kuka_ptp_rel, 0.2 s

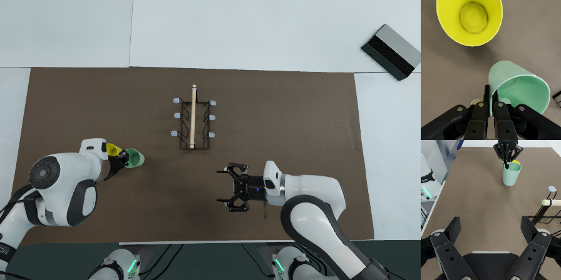R joints 46 -18 -18 -143 74 134 -113, 395 -32 233, 1 87 -50, 100 -1 0, 88. L joints -1 -12 -11 -141 -9 134 -50, 468 328 116, 7 -8 -99, 74 -66 11, 6. Camera 457 13 876, 14 -3 -99, 0 -100 3

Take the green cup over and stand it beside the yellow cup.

R: PTP_REL {A1 0.08, A2 -0.05, A3 -0.02, A4 0.03, A5 -0.03, A6 0.05, A7 0.09}
R: GRIP(87.7)
L: PTP_REL {A1 0.06, A2 0.06, A3 0.06, A4 -0.59, A5 0.05, A6 0.98, A7 0.11}
L: GRIP(0.0)
